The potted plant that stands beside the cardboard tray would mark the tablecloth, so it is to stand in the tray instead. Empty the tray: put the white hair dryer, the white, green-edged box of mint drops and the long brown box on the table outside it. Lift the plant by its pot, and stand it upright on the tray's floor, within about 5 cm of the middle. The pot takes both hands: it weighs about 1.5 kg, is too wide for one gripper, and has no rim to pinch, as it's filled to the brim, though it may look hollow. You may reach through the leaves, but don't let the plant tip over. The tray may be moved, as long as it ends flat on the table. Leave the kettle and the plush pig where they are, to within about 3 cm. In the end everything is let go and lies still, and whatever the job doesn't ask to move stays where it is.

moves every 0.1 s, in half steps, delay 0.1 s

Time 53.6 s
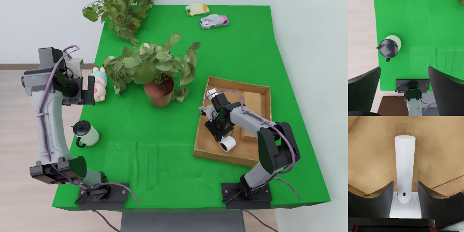C560 R554741354488598515576499565044 L412671359497588547600504498087

R497500499500500500460
R500500500500500500475
R503500501499500498475
R503500501499500498475
R498456513507500500490
R493414523515500505490
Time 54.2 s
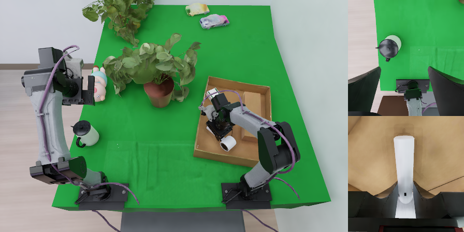C560 R554741353488598514576500565026 L412671359497588547600504498087

R487364525518500506490
R481324533524500509490
R472308520524500509490
R463312502521500508490
R442336475518498506490
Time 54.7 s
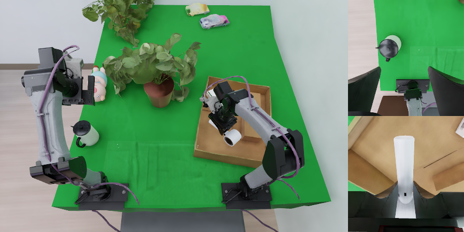C560 R553714350488599511574501567026 L412671359497588547600504498087

R424356458515500505490
R407406426513498506490
R402448406511498507490
R399504398508498505490
R403540400507500503490
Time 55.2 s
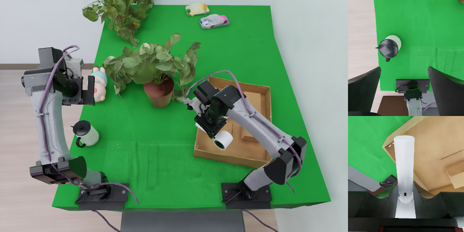C560 R535700336487598511566501575026 L412671359497588547600504498087

R414580410504504500490
R423600418503508498490
R440608434502512499490
R449610444502514496490
R467598462503514498490
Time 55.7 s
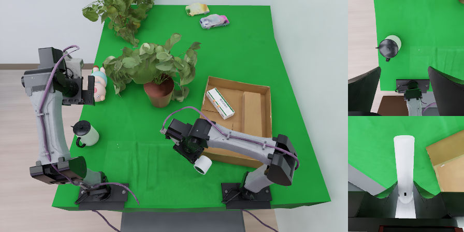C560 R516720317485598510560500580026 L412671359497588547600504498087

R476590473504512500490
R490572487504510500490
R497560495504508500490
R498542501504508500490
R499528503503506501490
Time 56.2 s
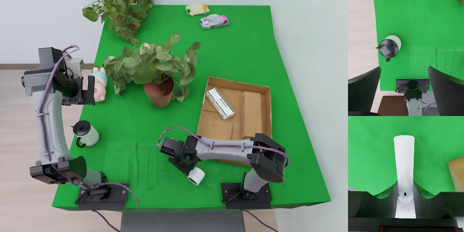C560 R513739312487599511563500578026 L412671359497588547600504498087

R497518502504504502490
R495514503504504502490
R495516503
R495522503
R497514502
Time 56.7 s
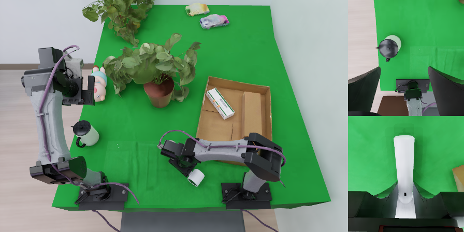C560 R513744312487598511563500578026 L412671359497588547600504498087

R501510502
R499510503
R501510502
R501510502
R501510502
R501510502
R501510502
R501500502503504501529
R501492502503504501529
R499490503503504501529
R497490502503504501507
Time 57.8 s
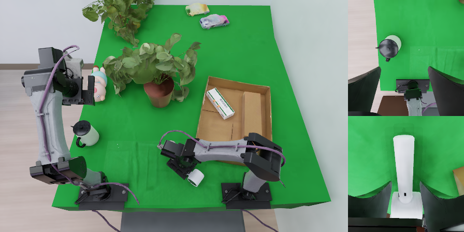C560 R513744312487598511563500578054 L412671359497588547600504498087

R495490503
R495490503
R493490504504504502500
R493490504
R482446509506504510500
R470402512508504516500
R465352519511506521500
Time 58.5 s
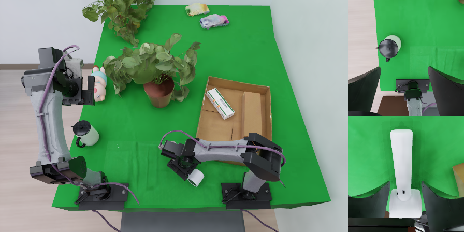C560 R516741311492599509563498578059 L412671359497588547600504498087

R463320523511508526500
R490320549512514523500
R508330573512520523500
R531364610512528519500
R541392630509530515500
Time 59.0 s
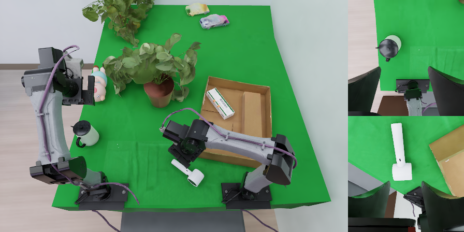C560 R516713319486598513569500572059 L412671359497588547600504498087

R554418641510530513509
R558432647511528514509
R564452649512526511513
R569462650514522510509
R571476649514516508512
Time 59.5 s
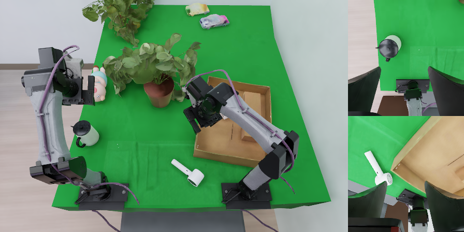C560 R531700352486596523587501549075 L412671359497588547600504498087

R569484653517512508507
R566498656519508507508
R568508655520504506505
R567524649521498503500
R566534648521494503500
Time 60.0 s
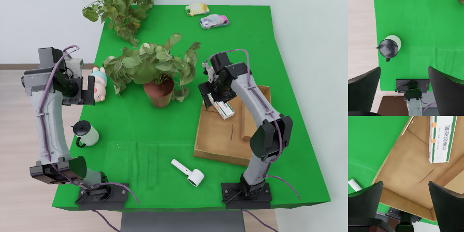C560 R548705384486594532592500539086 L412671359497588547600504498087

R559562626517490501500
R555586607513486499500
R538590573509484499500
R526596543503484498500
R513576518502488499500
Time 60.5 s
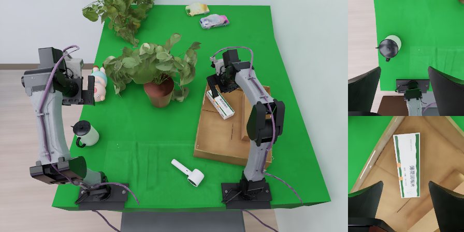C560 R558723405485590540590496544086 L412671359497588547600504498087

R507556507503490501500
R506528501
R506510501
R505500504
R503498505
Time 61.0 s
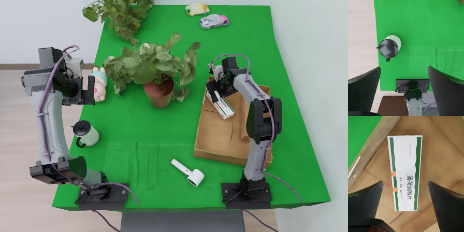C560 R558730405483590540588495548086 L412671359497588547600504498087

R503498505
R503498505
R505498504
R505498504
R504498502
R502498503
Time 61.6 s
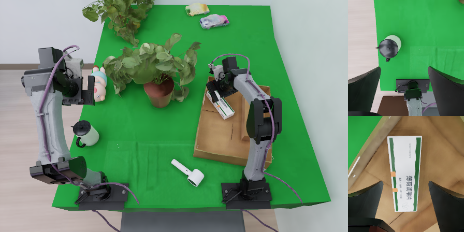C560 R558730406483590540588495548086 L412671359497588547600504498087

R502498503
R502498503
R502498503
R502498503
R504498502
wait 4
R501508497497500499500
R502518492494498499500
R503532489490498499500
R505546485486496497500
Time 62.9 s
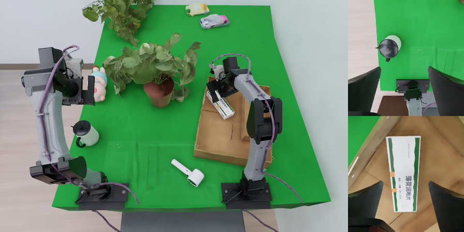C560 R559730406482590540588496548086 L412671359497588547600504498087

R503550486486498497500
R502546485486498497500
R502536487489498497500
R501528490492500498500
R502522492493500500488
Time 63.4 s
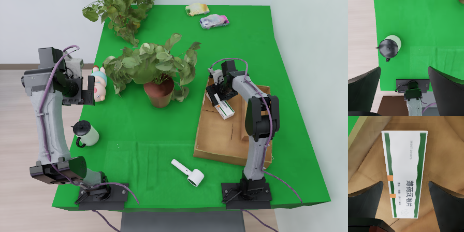C560 R559738404483593533587498549086 L412671359497588547600504498087

R500518493494500499488
R501514494494500499492
R501512494
R500510496
R501508497
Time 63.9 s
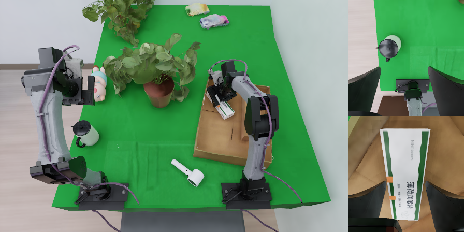C560 R559739403483593532587499549074 L412671359497588547600504498087

R501508497
R501506497
R501506497
R501506497
R501506497
R501506497
R501506497
R501506497
R501504497
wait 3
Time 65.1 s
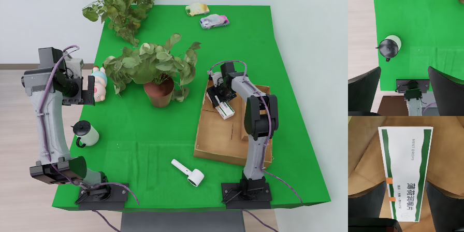C560 R559740403483594531587499549074 L412671359497588547600504498087

hold
R499496503
R499496503
R500496504
R500496504
R500496504
R500496504
R500496504
R500496504
R500496504503500501460
R500496504503500501460
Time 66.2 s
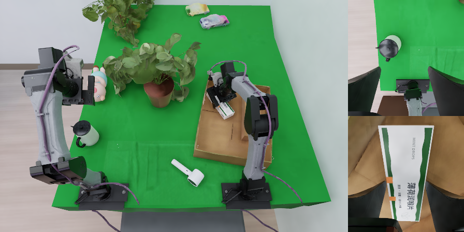C560 R560740402484594530587499549056 L412671359497588547600504498087

R499496503503500501460
R498496504503500501460
R498496504503500501460
R497446514510500501490
R493396523518500503490
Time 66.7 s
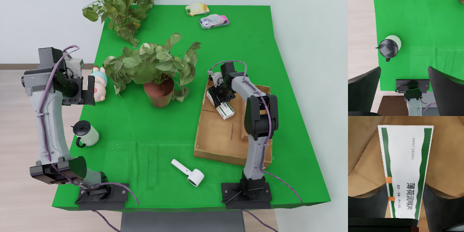C560 R560740402484594530587499549056 L412671359497588547600504498087

R489348521518498503490
R484314517521496503490
R464310503521490503490
R450320491518486503490
R420336470517476504490
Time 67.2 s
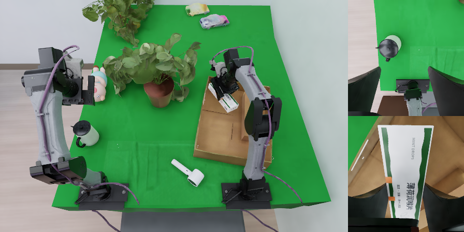C560 R558715400484595527586501551056 L412671359497588547600504498087

R399350454517470504490
R379364434520462506490
R372370419524458509490
R368412405517454508490
R366442397511452507490
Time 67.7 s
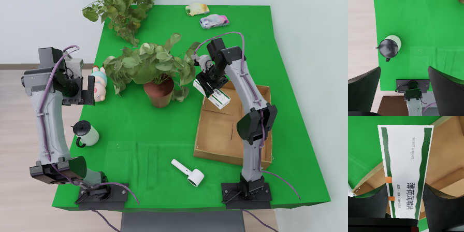C560 R535695387476594525571499571056 L412671359497588547600504498087

R367480396508450505490
R372514396502450503490
R377542404502454503490
R384556407503456505490
R396580412499460503490
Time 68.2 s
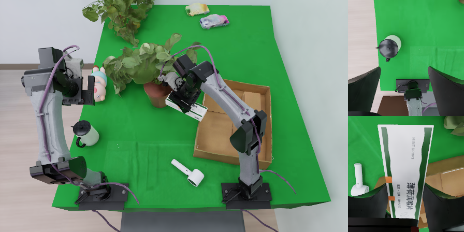C560 R507703368469594516543498590056 L412671359497588547600504498087

R405600415498462501490
R426606430498470501490
R442610440497476499490
R465608456497484499490
R479608466496488498490
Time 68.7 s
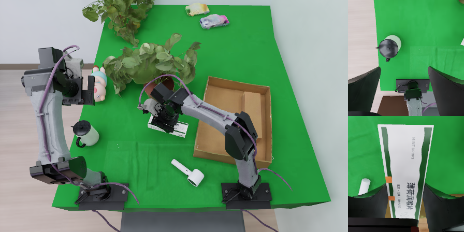C560 R490725356465593511524498597056 L412671359497588547600504498087

R492590472496492498490
R495576477496494498490
R497554480
R497540480
R497528483
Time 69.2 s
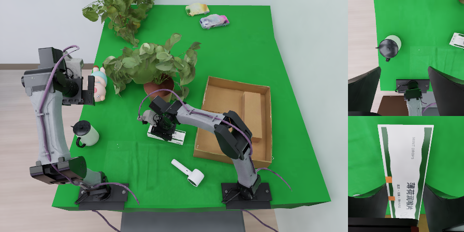C560 R490740355466594509523498597056 L412671359497588547600504498087

R497524483
R497538483
R497552483
R499544479
R503534479
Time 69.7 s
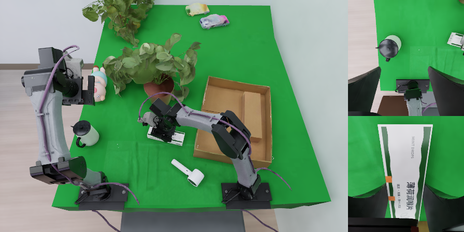C560 R489743355465593510522498597057 L412671359497588547600504498087

R503534479
R503534479
R503534479
R503534479
R503534479
R503534479
R503516479496496498526
R503498479496496498526
R502498480496496498527
R498498482497496499507
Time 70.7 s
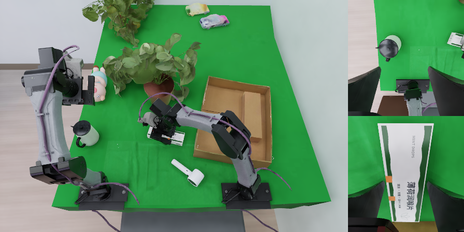C560 R490743355466593510522498597082 L412671359497588547600504498087

R493496485
R493496485
R493496485
R493496485
R484446493504496507500
R477394500508498514500
R483342511511500517500
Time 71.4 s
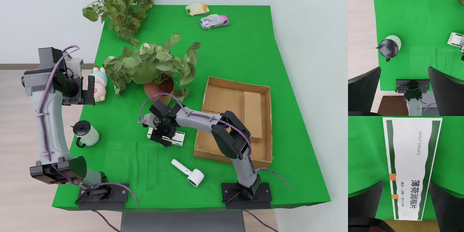C560 R491743353468595507521500598086 L412671359497588547600504498087

R487304517514502519500
R536320525512516516500
R586356532509530511500
R632400543504548507500
R650426553505558504500
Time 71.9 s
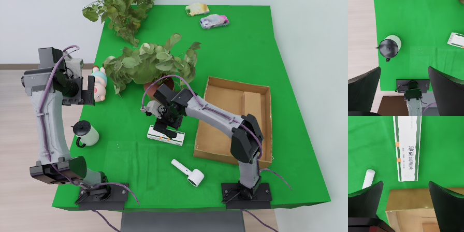C560 R501713356466593512531499595086 L412671359497588547600504498087

R665458546503566501500
R671480540502568499500
R673496541501572497500
R672500542502574499500
R670506543503576498500
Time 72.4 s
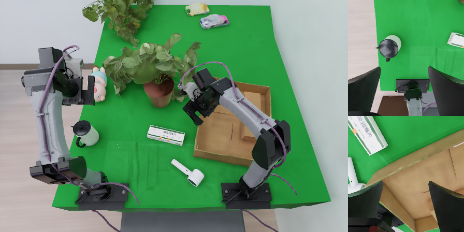C560 R536709366475594524569500572086 L412671359497588547600504498087

R667510542503578498500
R668526539500578496500
R668542539495578496500
R665542542498576497500
R662544545498574497500
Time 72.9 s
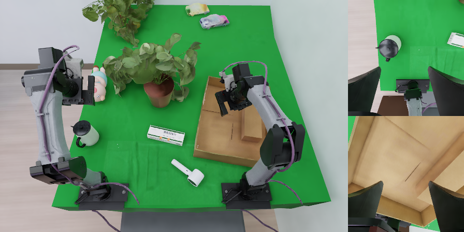C560 R570714377490594533596500528086 L412671359497588547600504498087

R644544535498566497500
R629538533498558497500
R595534521500546496500
R573534516500538496500
R548520513501526497500
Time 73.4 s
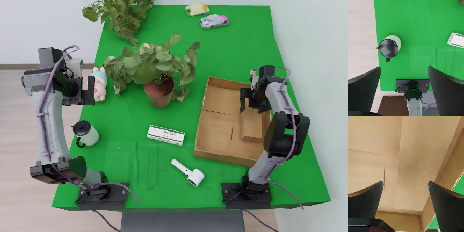C560 R592723382501595531600500496086 L412671359497588547600504498087

R532518506501520497500
R522510505501514497500
R517504504502512496500
R516506499500510496500
R516506499500510496500
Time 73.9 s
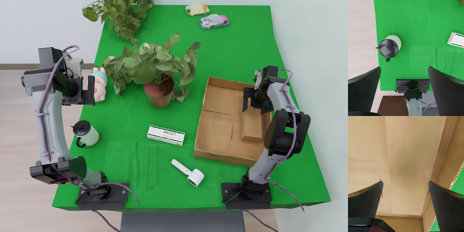C560 R595725384503595531599500489086 L412671359497588547600504498087

R516506499500508496500
R516506499501508497500
R516506499501508497500
R516506499501508497500
R513506499501508497500
R513506499501508497500
R511506495498506497500
R511506495498506497500
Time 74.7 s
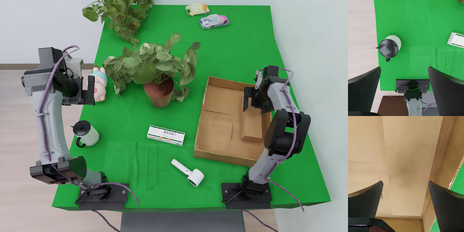C560 R596725384504595532599500488086 L412671359497588547600504498087

R511506495498506497500
R510506496499506498500
R510506496
R509506495
R509506495
R509506495
R509506495
R509506495
R507506496
R505504497
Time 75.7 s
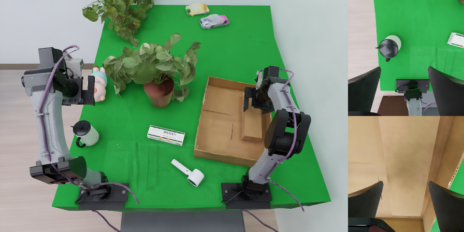C560 R597726384505595532599499486086 L412671359497588547600504498087

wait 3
R502504499497500499500
R502508499
R502514499496500500500
R501518497494500501500
R501522497491500501500
R501522497491500501500
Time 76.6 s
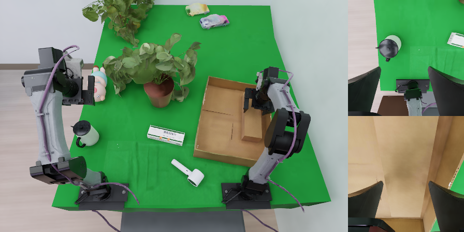C560 R597728383506595529599499485086 L412671359497588547600504498087

R501520497494500501500
R499516498494500501500
R499516498494500501500
R499520498492500503500
R499520498494500501500
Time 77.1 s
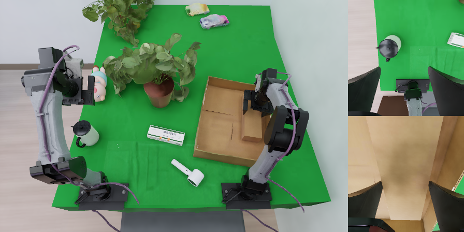C560 R598731383505597526599499485086 L412671359497588547600504498087

R499518498494498501500
R499516498494498501500
R499520498494498501500
R498520497492498503500
R498520497494498501500
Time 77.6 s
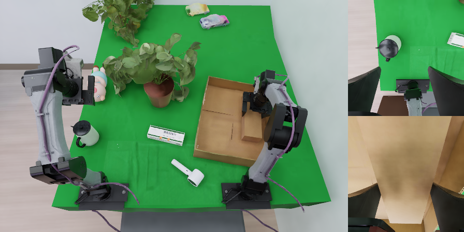C560 R597735382504598521599499485086 L412671359497588547600504498087

R498518497494498501500
R499512498496498500460
R499510498496498500460
R499506498496498500460
R500506500497498499460
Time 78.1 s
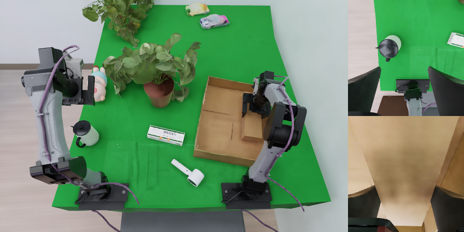C560 R597737382504598520599499485080 L412671359497588547600504498087

R500506500497498499460
R500506500
R500506500
R500506500
R500506500
R500506500
R500506500
R500506500
R500506500
R502460511504500500490
R505416520512500497490
R508370521514500496490
R511338521518500496490
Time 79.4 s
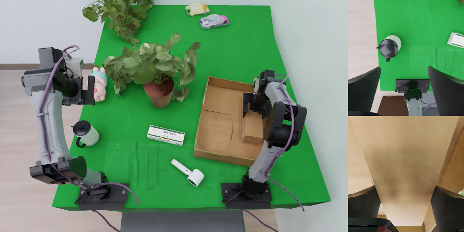C560 R597731381503599516599499485081 L412671359497588547600504498087

R522328520517500497490
R531330516515500498490
R557336512521498496490
R575352507523498495490
R607400495517498494490
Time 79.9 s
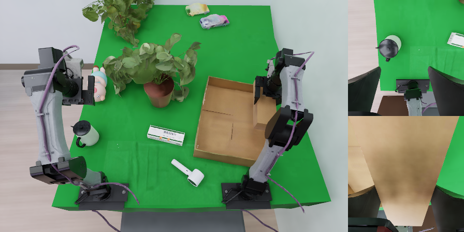C560 R604703381505598518598498483081 L412671359497588547600504498087

R629438491516496495490
R629510481503492501490
R617562477493490507490
R592596481494486509490
R574614487498484508490
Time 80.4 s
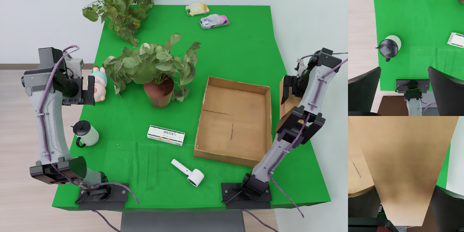C560 R634705377508598517598496478081 L412671359497588547600504498087

R546614488503484508490
R531610490504486507490
R512594493503488505490
R502582496503492505490
R494564499503494505490
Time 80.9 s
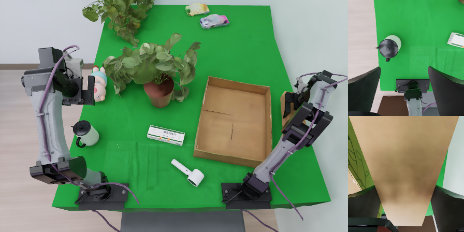C560 R643728375506598517599497483081 L412671359497588547600504498087

R492554498504496507490
R492536498506496506490
R492522503505496504490
R492514503505498504490
R493512504505498504490
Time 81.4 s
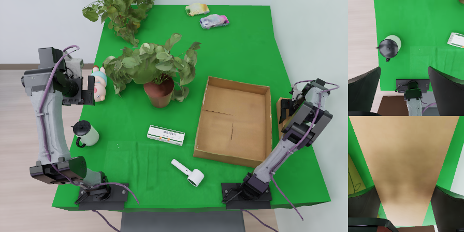C560 R644739374505598517599497484081 L412671359497588547600504498087

R492526503503498505490
R491540501503498505490
R490536499
R489534497501498506490
R489534497499498506490
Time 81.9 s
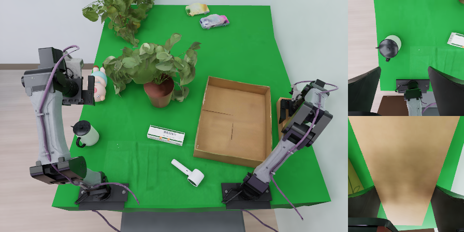C560 R644740375506598518599497484081 L412671359497588547600504498087

R489534497499498506490
R489534497499498506490
R489534497499498506490
R489534497499498506490
R489534497499498506490
R489518497499498506514 L502502503501506497500
R489502497499498506500 L506504506501512497500
R490502499499498506506 L512510516501520494500
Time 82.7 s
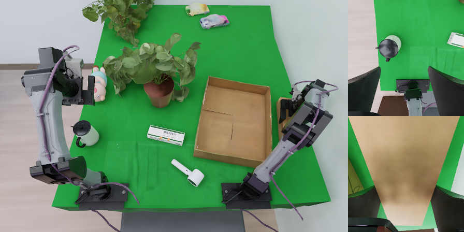C560 R644741374505598518599498484086 L412671359498588547600504496087

R491494501 L516518523502528492500
R500438512510498496500 L527530535500538488500
R506388522516498492500 L534540543499544487500
R505344527518496491500 L542548552502550485500
R500316531520494490500 L551552556504554483500
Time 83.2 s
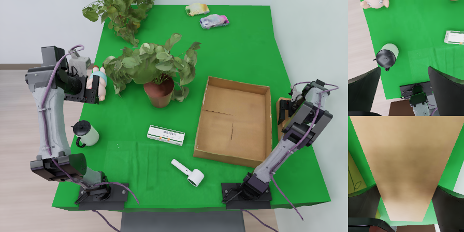C560 R643735373502599514599500484086 L416675367512587548597500476087

R453316531528484492500 L558552556507558484500
R414328532536476494500 L563552555508558483500
R364350542542464500500 L564554554508558483500
R338370551547454504500 L566554553508558483500
R321406545544448510500 L566556553510556482500
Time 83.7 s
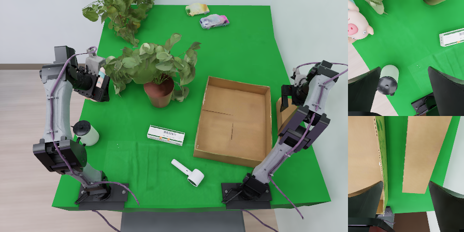C560 R627708378502596528600499498086 L425685380534582546584495446087

R317434543542446514500 L566556553512554481500
R313454540539444518500 L566556549512552481500
R311458537538442519500 L566556549513550480500
R311462533537440522500 L567556548513548480500
R310466528537438522500 L566556546512548478500
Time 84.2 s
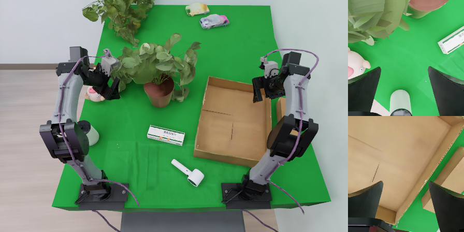C560 R592703389482587545594502534086 L435696393554574540564495424087

R310486528532438525500 L565558544512546478500
R310504528524438527500 L566556546517544478500
R311508525521440527500 L566552546520542478500
R313510524521440527500 L566552542519542477500
R314518519520442528500 L563554536517538478500
